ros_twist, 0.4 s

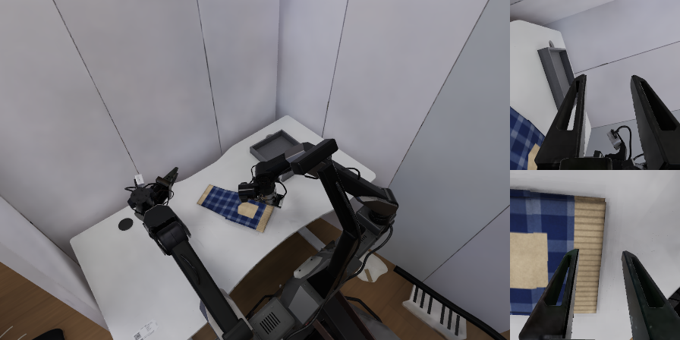R 298 -59 73, 18 -29 -94, -86 -51 -1, 34. L 537 197 236, 48 -88 4, -28 -10 96, 34. Camera -181 390 1019, 52 -41 -75, -63 -78 -2

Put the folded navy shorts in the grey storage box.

right_twist: {linear: {x: 0.006, y: 0.008, z: -0.071}, angular: {x: 0.01, y: 0.01, z: -0.07}}
right_gripper: {position: 0.035}
left_twist: {linear: {x: 0.000, y: 0.000, z: 0.000}, angular: {x: 0.00, y: 0.00, z: 0.00}}
left_gripper: {position: 0.034}
